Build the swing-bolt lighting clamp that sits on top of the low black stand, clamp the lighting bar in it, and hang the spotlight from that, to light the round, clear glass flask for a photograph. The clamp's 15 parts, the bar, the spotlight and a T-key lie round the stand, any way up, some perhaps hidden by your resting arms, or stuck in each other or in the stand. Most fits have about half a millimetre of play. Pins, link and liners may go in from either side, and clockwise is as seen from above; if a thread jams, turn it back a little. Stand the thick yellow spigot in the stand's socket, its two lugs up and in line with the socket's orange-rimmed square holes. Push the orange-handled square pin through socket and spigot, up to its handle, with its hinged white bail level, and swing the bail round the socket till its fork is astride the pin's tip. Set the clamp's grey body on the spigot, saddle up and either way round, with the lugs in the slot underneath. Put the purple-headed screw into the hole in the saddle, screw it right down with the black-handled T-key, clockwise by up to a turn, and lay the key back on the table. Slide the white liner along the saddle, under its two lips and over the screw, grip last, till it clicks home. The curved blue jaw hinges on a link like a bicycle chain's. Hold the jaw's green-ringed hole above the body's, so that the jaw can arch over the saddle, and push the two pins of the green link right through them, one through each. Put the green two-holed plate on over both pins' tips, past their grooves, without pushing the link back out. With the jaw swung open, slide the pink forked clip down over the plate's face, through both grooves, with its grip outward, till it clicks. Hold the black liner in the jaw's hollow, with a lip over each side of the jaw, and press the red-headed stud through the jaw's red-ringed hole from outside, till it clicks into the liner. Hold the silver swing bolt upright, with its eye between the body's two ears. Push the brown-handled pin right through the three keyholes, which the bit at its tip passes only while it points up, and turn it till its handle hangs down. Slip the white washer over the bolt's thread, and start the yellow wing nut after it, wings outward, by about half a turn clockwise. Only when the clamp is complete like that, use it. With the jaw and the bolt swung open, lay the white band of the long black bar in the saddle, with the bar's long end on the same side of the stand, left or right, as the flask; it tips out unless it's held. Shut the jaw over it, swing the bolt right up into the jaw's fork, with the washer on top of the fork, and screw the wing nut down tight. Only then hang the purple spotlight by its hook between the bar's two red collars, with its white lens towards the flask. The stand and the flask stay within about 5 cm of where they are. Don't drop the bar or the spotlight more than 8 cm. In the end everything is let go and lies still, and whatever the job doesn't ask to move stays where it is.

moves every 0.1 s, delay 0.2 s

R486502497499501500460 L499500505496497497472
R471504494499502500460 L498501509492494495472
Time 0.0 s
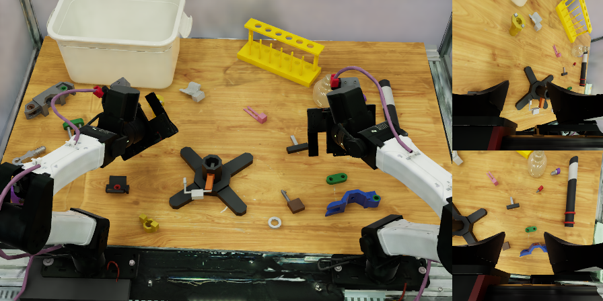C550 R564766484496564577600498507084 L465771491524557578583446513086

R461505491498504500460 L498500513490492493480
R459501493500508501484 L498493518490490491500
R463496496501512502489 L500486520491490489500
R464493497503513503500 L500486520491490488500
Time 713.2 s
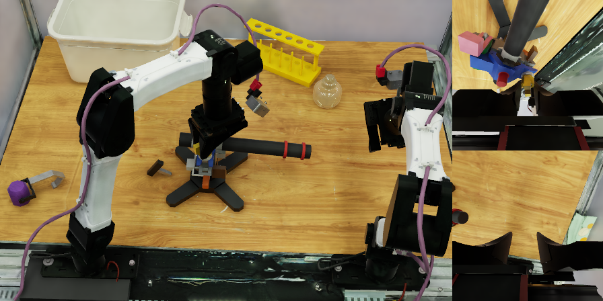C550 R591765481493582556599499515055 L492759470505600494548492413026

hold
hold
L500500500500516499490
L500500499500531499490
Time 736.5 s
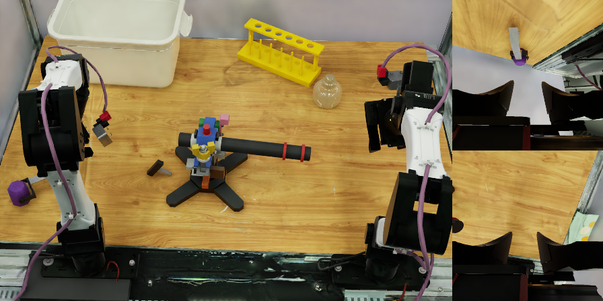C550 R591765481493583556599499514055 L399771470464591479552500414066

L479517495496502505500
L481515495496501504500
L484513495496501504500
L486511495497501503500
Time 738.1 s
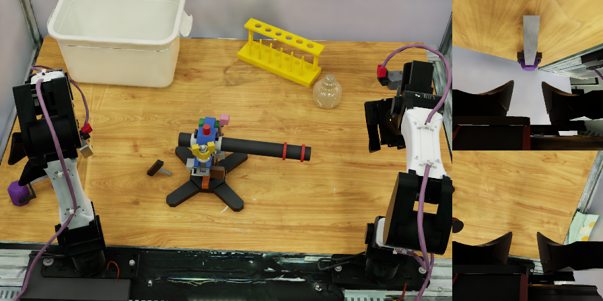C550 R591765481493583556599499514055 L388780471459588477551502414066

L499500497
L500500498
hold
hold
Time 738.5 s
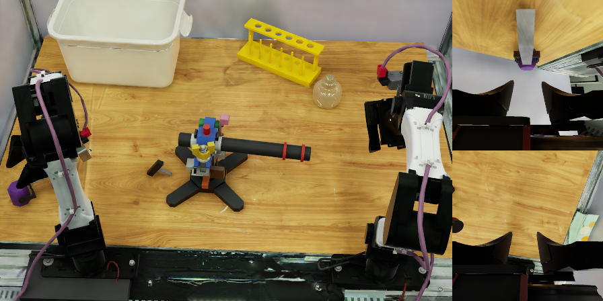C550 R591765481493583556599499514055 L388780470458588476551501414066

L496509498500501499500
L493516498
L490521498
L490519503503502500500
L490515507504502500500
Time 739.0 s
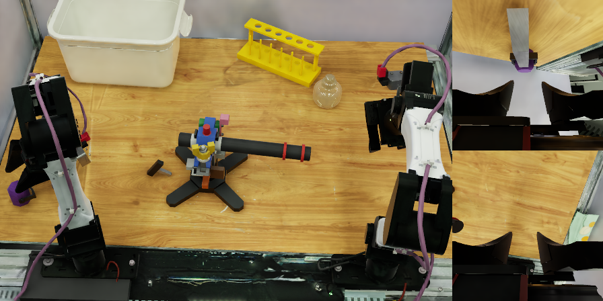C550 R591765481493583556599499514055 L387783467460587473551497414066

L493509509505502501500
L494507509504502501500
L496508507504501501500
L497509505503501500500
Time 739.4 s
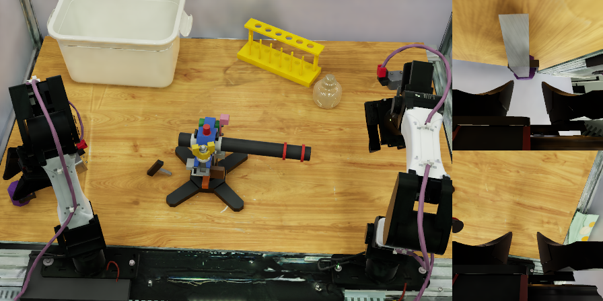C550 R591765481493583556599499514055 L385787467459588475550498414066

L496510504
L496510504
L497508505
L498505506
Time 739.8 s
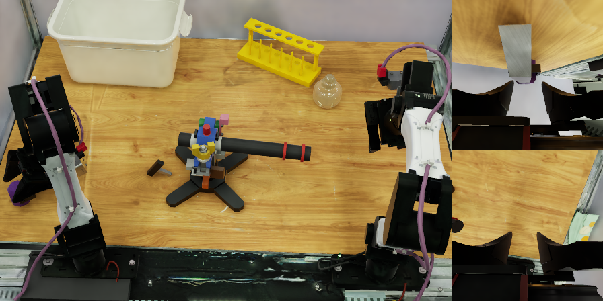C550 R591765481493583556599499514055 L384790467459588475550498413066

L499502506
L499501505
L499501505
L499500504
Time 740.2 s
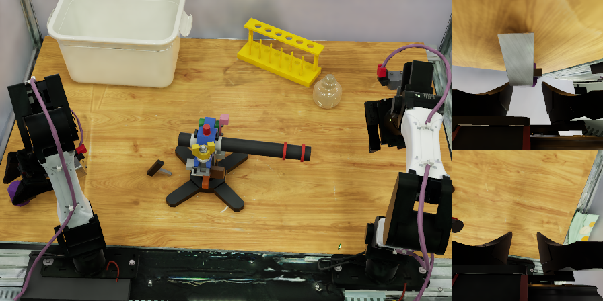C550 R591765481493583556599499514055 L383791467459588475550499413066

L500500504
L500500503
L500500502
L501500501501500500460
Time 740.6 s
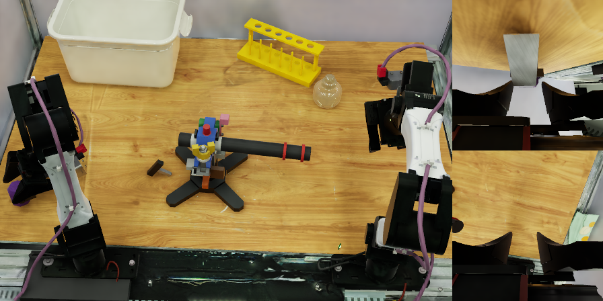C550 R591765481493583556599499514055 L383791468459588476549500413066

L501500501501500500460
L501500501500500500460
L501500500500500500460
L501500500500500500460
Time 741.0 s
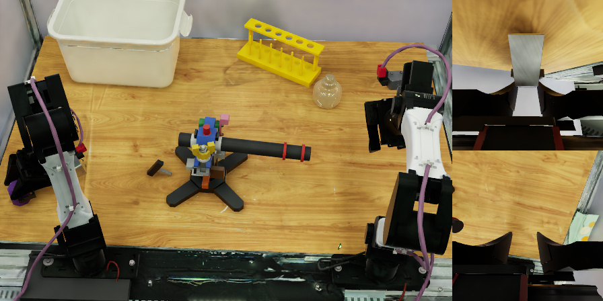C550 R591765481493583556599499514055 L383791468458588477549501413043

L501500500500500500460
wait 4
L501480500
L501459500
L501460500
L499466503
